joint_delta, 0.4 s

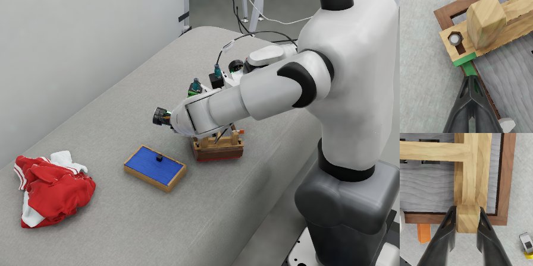R joints -33 -29 56 -9 29 -13 65, 256 -61 53, 37 21 -90, 69 -72 11, 14. L joints -66 19 -103 38 -54 -17 1, 311 22 36, 27 -65 -71, -95 -28 -11, 0. Camera -232 934 895, 38 -67 -64, -87 -50 1

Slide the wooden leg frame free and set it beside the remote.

R495503505489494497514486 L501501498499500501504500
